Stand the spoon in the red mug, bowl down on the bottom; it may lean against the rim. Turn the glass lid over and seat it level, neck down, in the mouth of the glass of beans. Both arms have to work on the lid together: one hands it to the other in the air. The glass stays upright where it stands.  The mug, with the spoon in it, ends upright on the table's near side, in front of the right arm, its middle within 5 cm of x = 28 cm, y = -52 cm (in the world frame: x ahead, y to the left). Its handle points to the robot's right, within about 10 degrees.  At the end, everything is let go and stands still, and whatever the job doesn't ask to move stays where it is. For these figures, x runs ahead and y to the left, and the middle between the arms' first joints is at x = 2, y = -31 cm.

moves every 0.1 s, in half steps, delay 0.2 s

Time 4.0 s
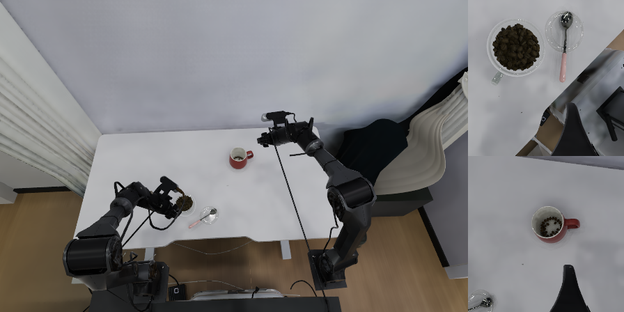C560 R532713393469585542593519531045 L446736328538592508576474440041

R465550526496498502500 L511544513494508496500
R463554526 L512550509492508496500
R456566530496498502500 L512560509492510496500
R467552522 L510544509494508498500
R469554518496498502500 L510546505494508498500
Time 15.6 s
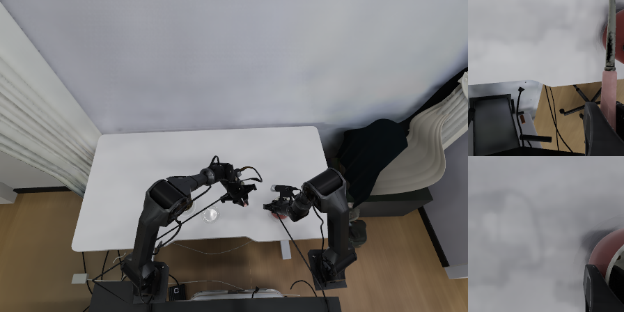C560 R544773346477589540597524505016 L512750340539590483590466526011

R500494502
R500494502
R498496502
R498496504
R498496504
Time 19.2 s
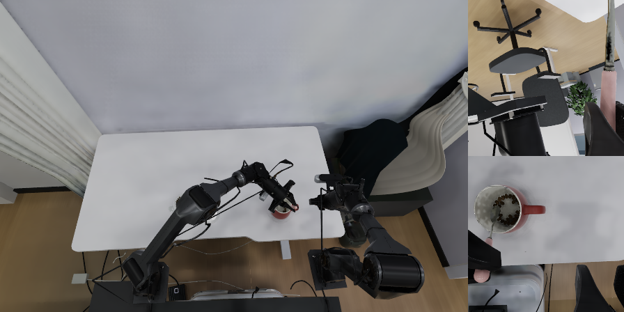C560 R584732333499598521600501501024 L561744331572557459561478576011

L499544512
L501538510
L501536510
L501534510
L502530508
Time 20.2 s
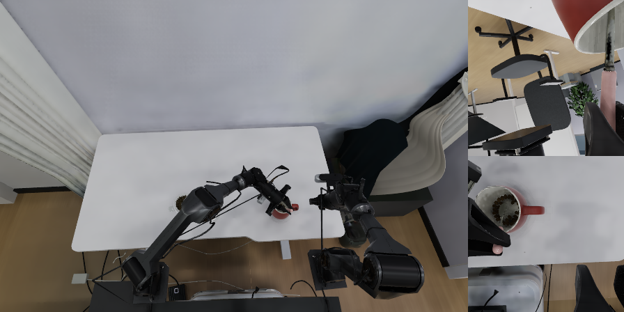C560 R584732333499598522600500502024 L560757334572556459561478576011

L502516504
L502510504
L502506504
L502506504
L502506502
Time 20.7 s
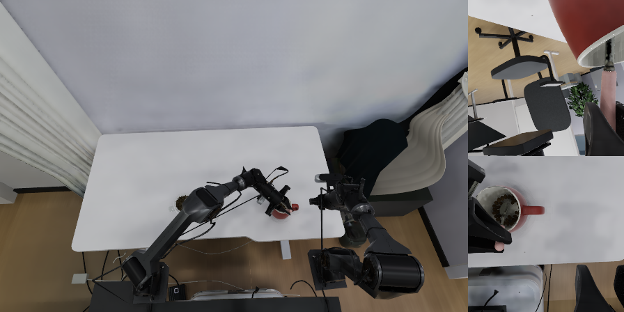C560 R584732333499598522600500502024 L560759334572556459561478576011

L502506502
L500504500
hold
hold
hold
hold
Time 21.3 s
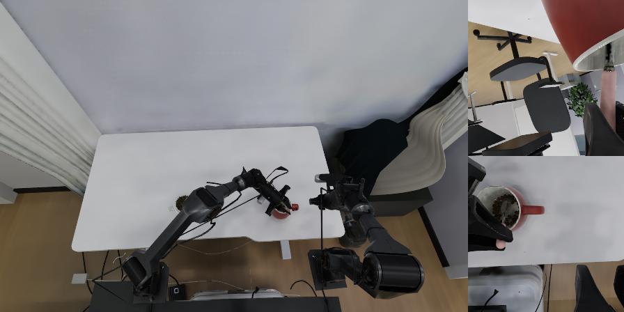C560 R584732333499598521600500502024 L560760335572557460560476576011

L500502498500500500524
L500502498500500500524
L498502498500500500518
hold
hold
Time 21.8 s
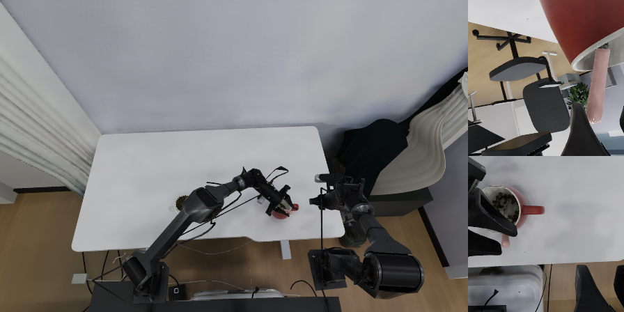C560 R584732333499598521600500502024 L560760335572556460560476576034

hold
hold
L485478509
L469458518
L454440532
L448432537500498498500
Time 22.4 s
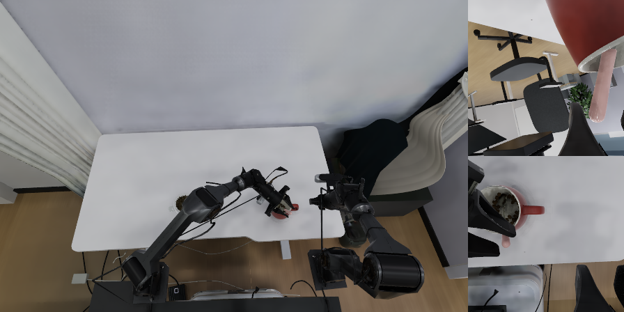C560 R584732333499598521600500502024 L559759335572557460560477576034

L442434539500498498500
L457460526
L457464524500498498511
L452462528500496498511
L446454537498494496505
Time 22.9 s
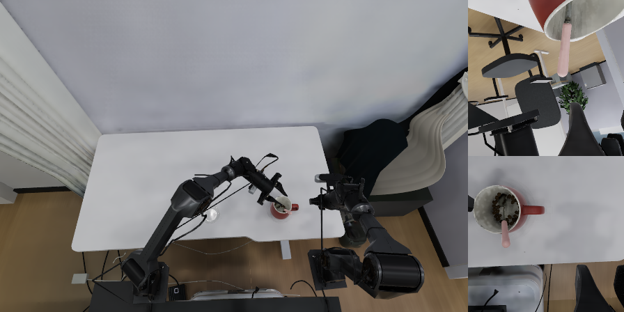C560 R584732333499598521600500502024 L550747344575555464556475579040

L462462530498496496500
R484502507500498498510 L458462532498492494509
R465502514500496498510 L452460532498490494509
R453504522500496496505 L446452535498488492500
R467502518 L460462528500492494500
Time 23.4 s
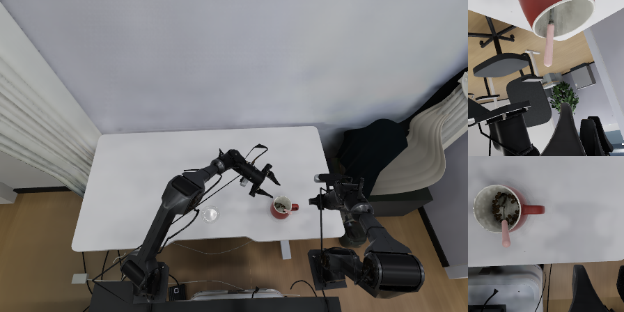C560 R583732333500598521600500502031 L542740351578554469551474582051

R455504522504496496515 L459460526500492494509
R439506527506492496515 L453458526500492494509
R422508534506490494508 L442452529498490492500
R441506527506494496500 L457462522500492492500
R439508525506494498513 L453462522500490492538
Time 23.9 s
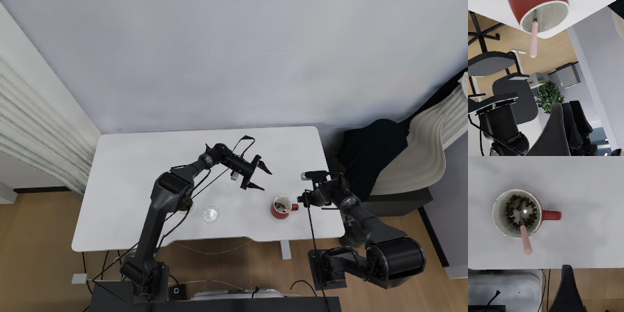C560 R573734337502598520600496507047 L532732358583551476542471586062

R431510524508492498513 L447458521500490492538
R417512526508490498507 L439452525500488492523
R439508521508494498500 L455462518500492494505
R437510517508494500540 L451462517500490494500
R429514516508492500540 L445460515500488492500
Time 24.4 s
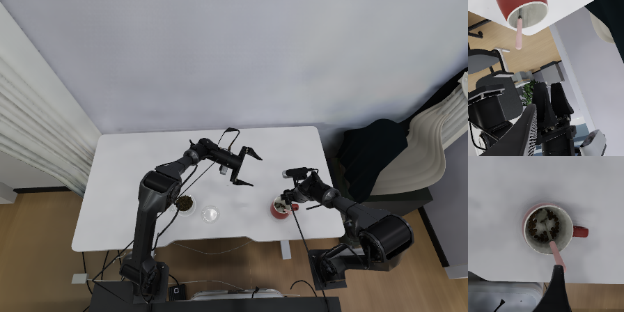C560 R559736341504597524599493513060 L521724364587548485533468589099

R415518518508490500525 L435452515503486490500
R435512515506492500506 L453462512502492492500
R435512511506492502500 L449462511502490492500
R428516506506490502500 L443460509502488492500
R415520508508490504500 L434454507502486492500
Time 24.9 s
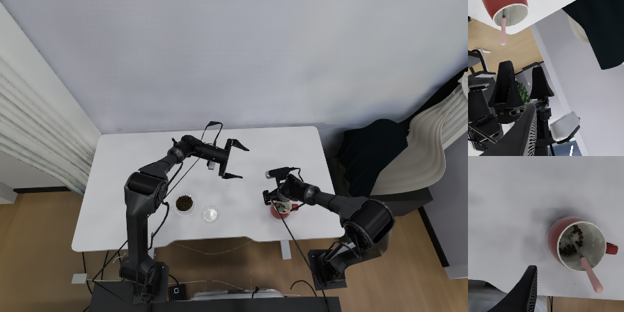C560 R546740345504596527598491518099 L509716369590544496521465591100

R436514505508492504500 L452462505502490492500
R436514503508492504500 L448462503502490492500
R428518500506490504500 L442462501502488492500
R414522499506488504500 L432456498504486492500
R434516501506490504500 L450464499504490492500
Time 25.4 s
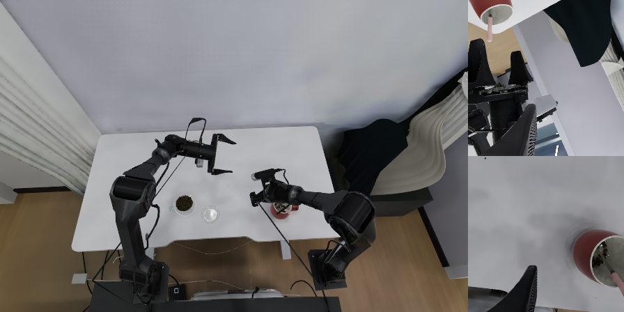C560 R533744345502595531597491523099 L499709371591541506511463592100

R434516497506490504500 L448464497504488492500
R428520492506490504500 L442462493504486492500
R416524490506488506500 L432456490507482490500
R436518493504490506500 L448466493504488492500
R436518491504490506500 L448466489506488492500
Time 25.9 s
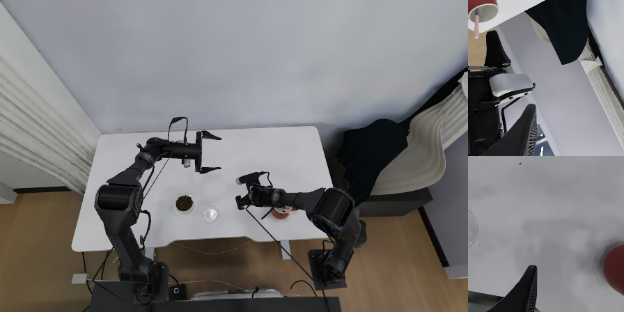C560 R517749345498594534595492530099 L485701371591536520497459591100

R431522486504490506500 L443464485506484492500
R419526482506488506500 L433458478508482492500
R437518483504490506500 L451466485506486492500
R437520481504490508500 L461472486506490494500
R431522478502488508500 L465476484506490494500
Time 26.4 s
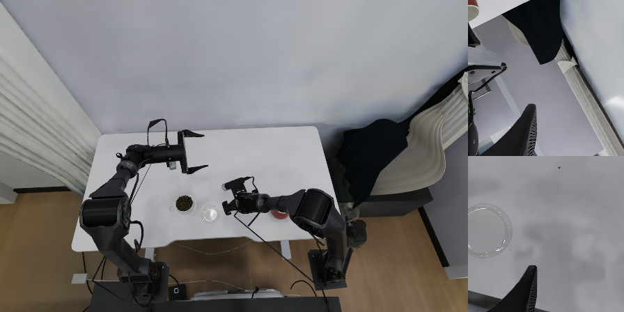C560 R506754343493593536593493536099 L473695370589532532484455588100

R421528476502488508500 L461476480506488494500
R439520479502490506500 L471480484504492494500
R441520477502490508500 L486486491
R441522475502490508500 L496492494
R439522475502488508500 L502496494
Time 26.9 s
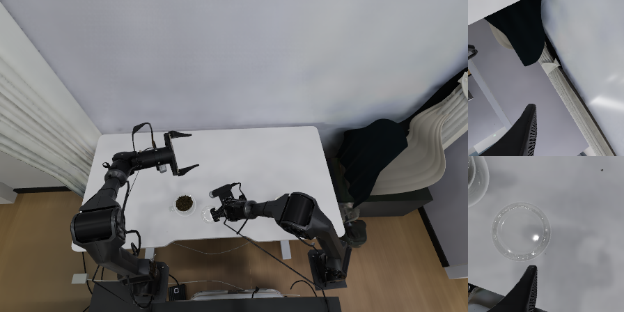C560 R493760339487592536591496542099 L465691368586529542475452584100

R443520473502488506500 L502496494
R459512480502492506500 L504496494
R467508484500494504500 L504496494
R471506486500494504500 L502496494
R473506487500494504500
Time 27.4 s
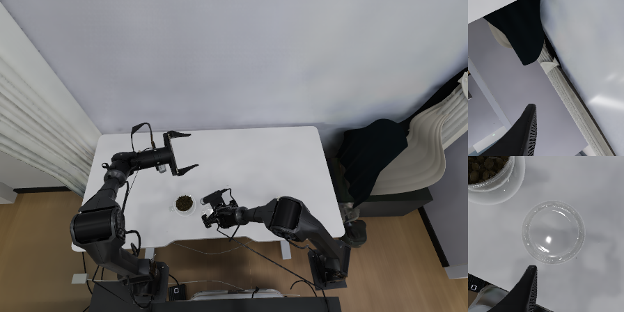C560 R484765335482592536588498547099 L465690368586528542475452584100

R475504485500496504500
R477504485
R479502485500496504500
R479504487500496504500
R481502487500496504500
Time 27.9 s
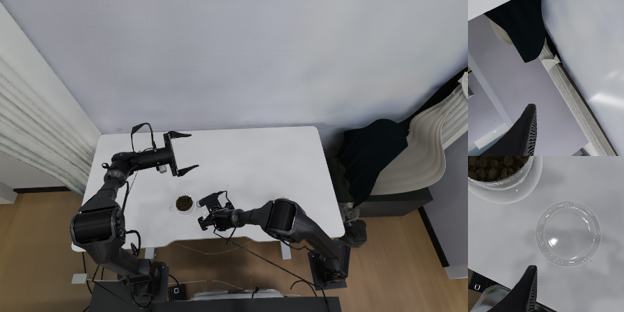C560 R480767333481591535587499549099 L465690367587528541476452584100

R484500491
R488496491
R492496494
R492496496
R492496496
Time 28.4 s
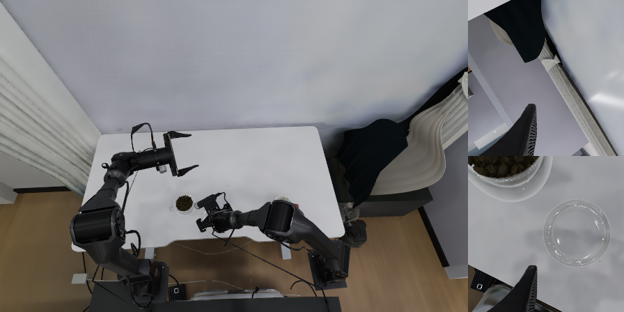C560 R478768332480591535587500550099 L465690367587528541476452584100

R492494496
R494496496
R496496498
R498496498
hold
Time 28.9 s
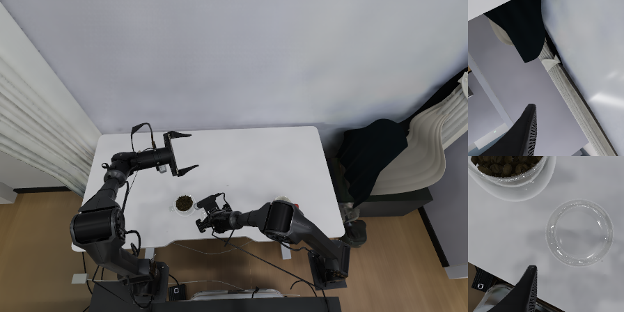C560 R478768332479591535586501551099 L465690367587528541476452584100

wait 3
R493512516
R486528529
R480548545
R485560551
R489558550
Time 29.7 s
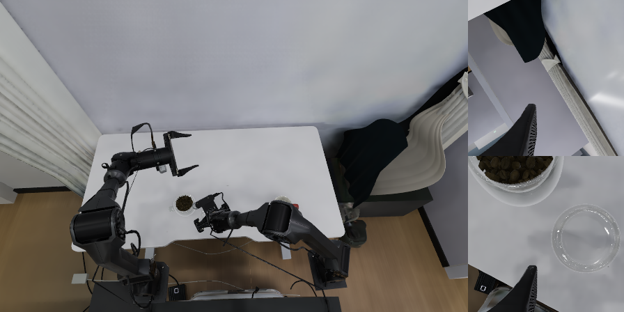C560 R474771334477591535586502551099 L465690367587528541476452584100

R494540534
R497536522
R497536516
R499530512
R503530510
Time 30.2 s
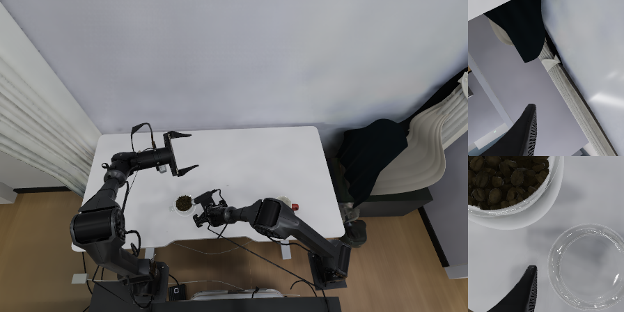C560 R473779340478591535586501551099 L465690367587528541476452584100

R504526508
R504526508
R504526508
R504526508
R504526508
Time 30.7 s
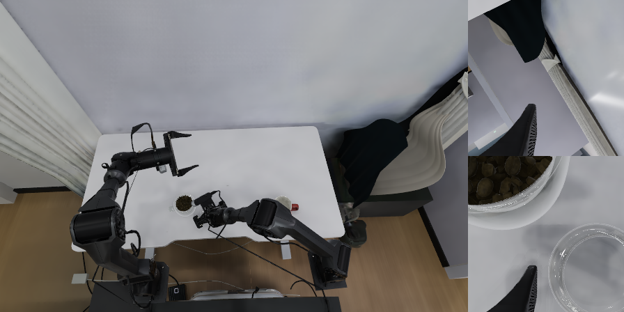C560 R472783340478591535585501552099 L465690367587528541476452584100

R504524508
R506516508
R506512508
R504508508
R506508508
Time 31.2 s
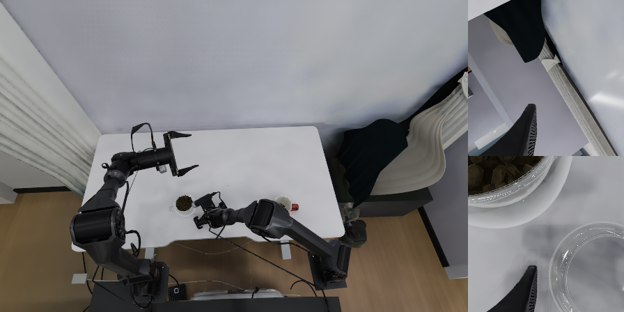C560 R472786340478591535585501552099 L465690367587528541476452584100

R506508508
R506508506
R506506506
R504504502
hold
hold
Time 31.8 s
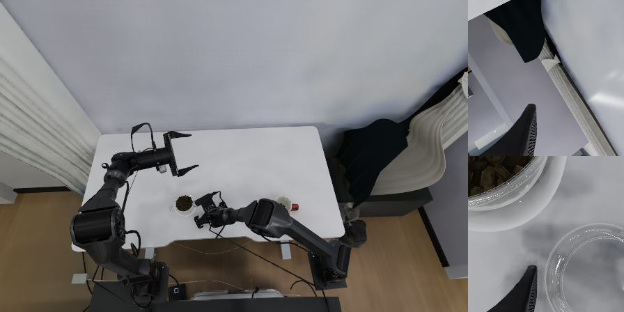C560 R473787341478591535586501551099 L465690367587528541476452584100

hold
R500500500500500500479
R500500500500500500479
R500500500500500500488
R500500500500500500489
R500500500500500500489
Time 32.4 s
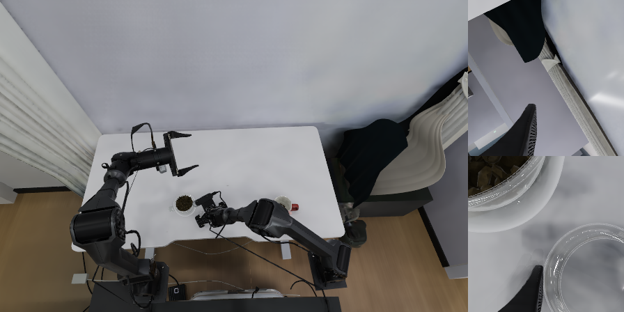C560 R473787341478591535586501551090 L465690367587528541476452584100

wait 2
R500474500
R500448500
R502420504500500506490
R504404508499500510490
R509404513499500512490
R513406517497500520490
R517408521494500530490
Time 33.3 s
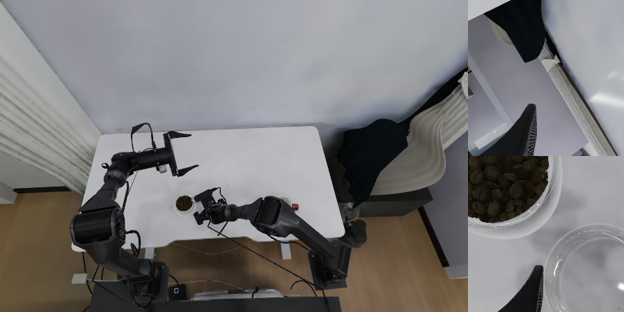C560 R472776342474590534586505551090 L465690367587528541476452584100

R511428519494500530490
R513426519496502532490
R517422517498502536490
R513432513500500530490
R515426513502502534490
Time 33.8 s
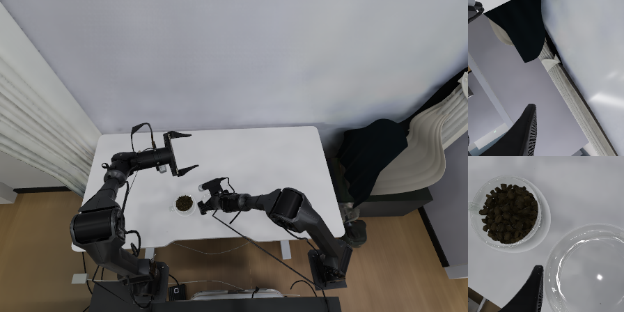C560 R475761347459585532584521549090 L465690367587528541476452584100

R521420511502502536490
R520428509502502532490
R523424511506504534490
R528418509508504534490
R528424507508502532490
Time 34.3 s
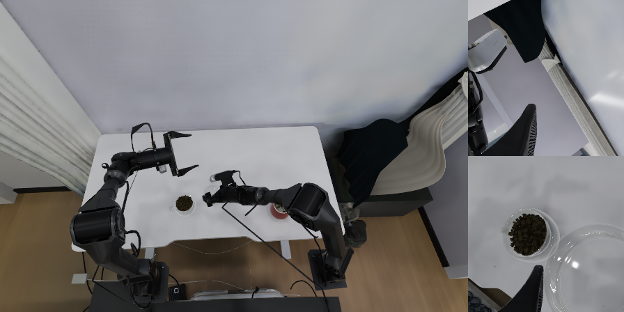C560 R480748350442575533579540547090 L465690367587528541476452584100

R530420508508502532490
R534416504508502534490
R532422502508502532490
R534420500510504533490 L516500493500506500500
R538418496510504535490 L535500486500510500500
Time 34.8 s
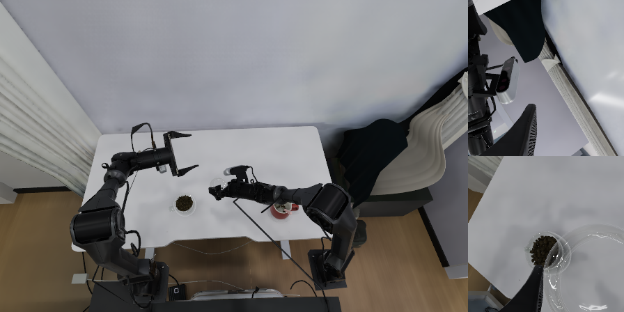C560 R486734352429560538570554547090 L465690367587528541476452584100

R540422496510504531490 L541498482500512500500
R544420494512506533490 L557498473502518500500
R547418490514506533490 L568498466502522500500
R545422490514506531490 L568498464500522500500
R549422489516506531490 L570496458500524500500
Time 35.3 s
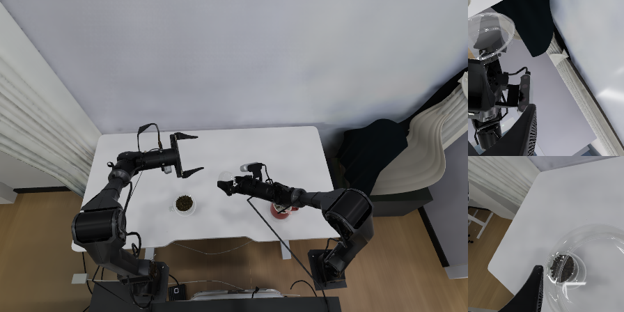C560 R495720351420542543560564548090 L472690364590527534482452586100

R553420487518506533490 L573496454500524498500
R551426485516506531490 L568496456500524498500
R551428483517508529490 L563496453502522500500
R547434480517508525490 L556496455502520500500
R545442482517508523490 L550496459500518500500
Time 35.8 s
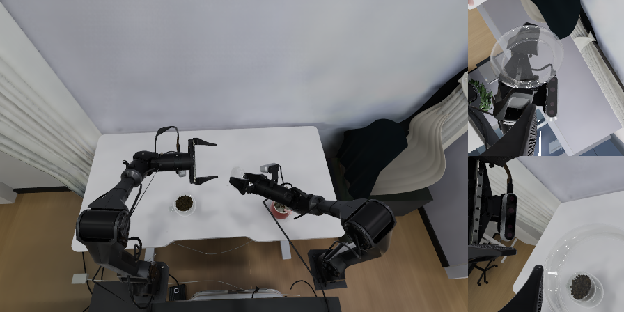C560 R504707349416522550549570552090 L486689355594527519496452588100

R539450486515506521490 L542498464500516500500
R529462489511504515490 L529500476500510500500
R523468489509504513490 L523500479500508500500
R521472489509504511490 L521500481500508500500
R521474489509504511490 L519500483500508500500
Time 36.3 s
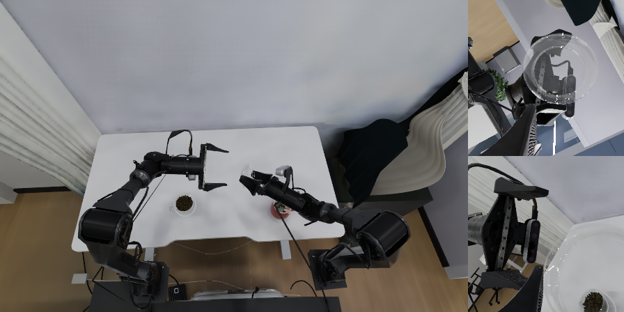C560 R512698346416508554542572555090 L495688348596526509505451587100

R520474491510504509490 L519500485500508500500
R519476491508504508490 L517500485500506500500
R519476491508504508490 L517500485500506500500
R519478491508504508490 L517500485500506500500
R514480495508502508490 L513500489
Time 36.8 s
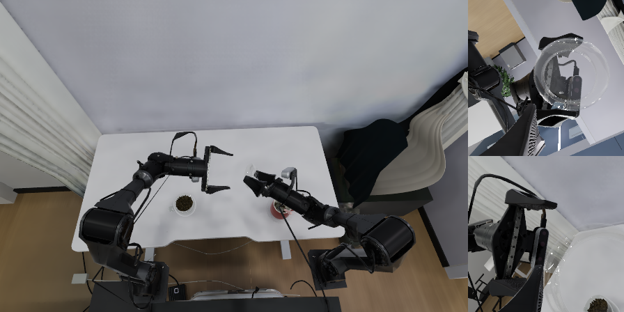C560 R515695344417502555539572557090 L498688345597526505509451587100

R510484497506502506490 L508500492
R506488496506502504490 L506500496
R504492496 L504502498
R504492496 L504500498
R504492496
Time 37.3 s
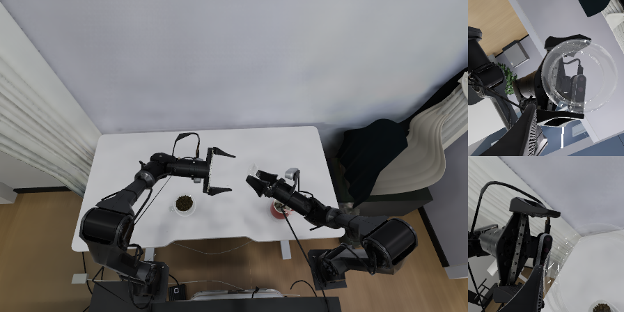C560 R516693344417499556538572557090 L500688344597526503510451587100

R504492496
R502494498
hold
hold
hold
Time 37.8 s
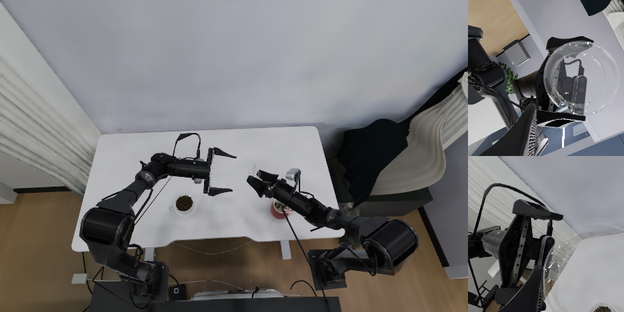C560 R517692344418497557538572558090 L500688343597526502511451587100

hold
L522508499
L544516498
L540514500
L540518504
L538520506
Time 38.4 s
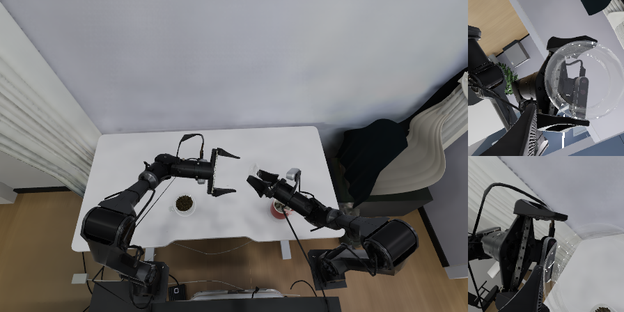C560 R517692344418497557538572559090 L504688343597526503511451587100

L540518506
L536514506
L532508508
L526504509
L522504509
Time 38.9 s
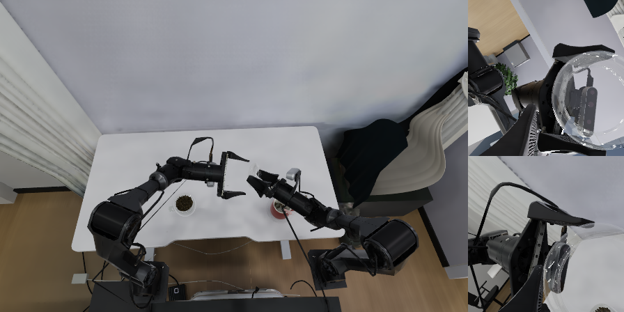C560 R517692344418497557538572559090 L511692342596526502511453588100

L516502509
L516502509
L518502509
L520504507
L516504507
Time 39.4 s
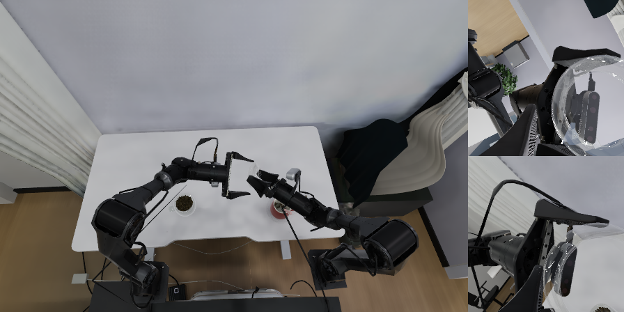C560 R517692344418497557538572558090 L515693343596526503510453588100

L510502507
L506500506
L504500506
L504500506
L504500506504502498479
L502500504504502500479
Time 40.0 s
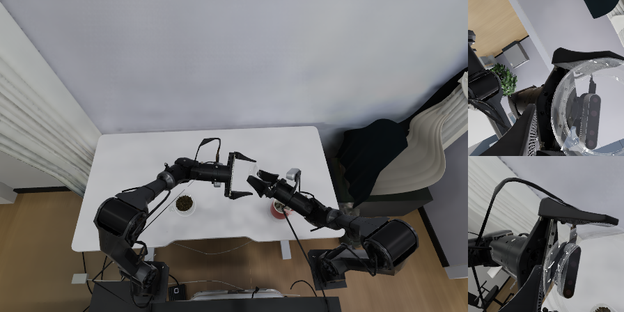C560 R517692344418497557538572558090 L517693343596526503510453587100

L502502500502502500489
L500500500502502500489
L500500500502502500489
hold
hold
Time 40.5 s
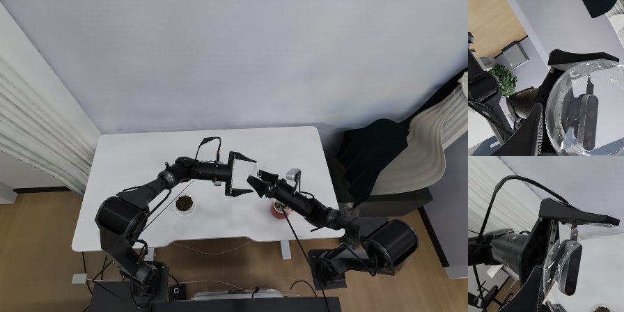C560 R517693344418497557538572559090 L517693344597526503510452587090

hold
hold
R500500500498500500514
R500500500500500500511
R500500500500500500508
hold
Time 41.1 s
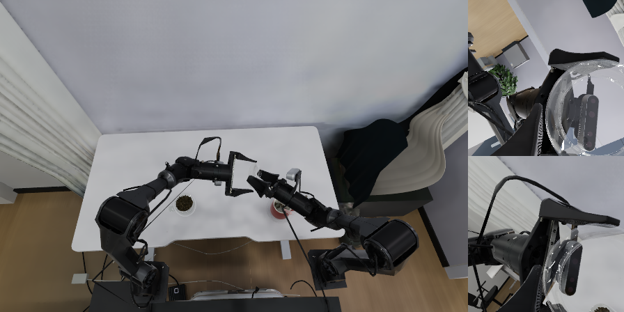C560 R517692344418497557538572558095 L517693344597526503511451586090

hold
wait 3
R524494493 L482516505500498504490
R551488485 L465532510502498508490
R563488477 L470562502507496518490
R563498473494498496500 L482586493513496527490
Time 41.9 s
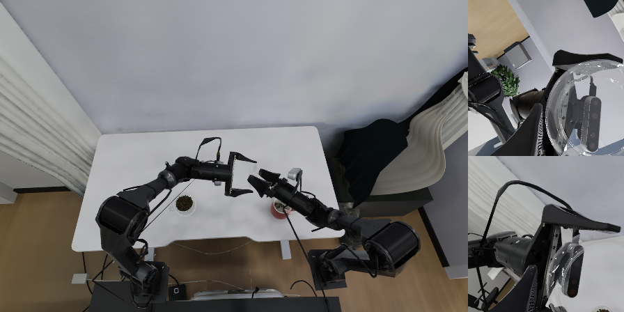C560 R520689344418495558537571560099 L515694345596527503511450586090

R551502477494498496500 L493586488515496529490
R529508483494498496500 L495590486518496533490
R513512491494498498500 L493596486520498537490
R504510494 L491584485518498533490
R504508496 L485586483520500535490
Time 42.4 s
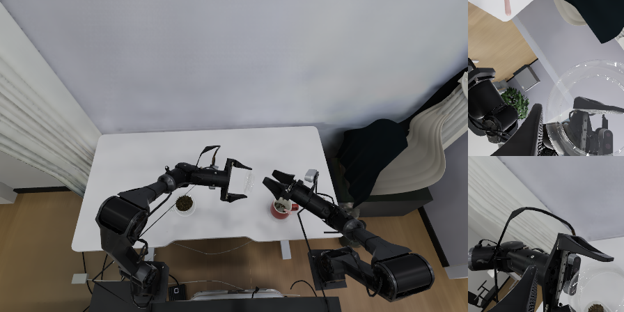C560 R529688341418496557538570560099 L513707343591541508517446582090

R502508496 L479592481520502539490
R502506496 L481574485516502533490
R502506496 L475576483518504535490
R502504498 L469584480522506539490
R500502498 L473568485518506531490
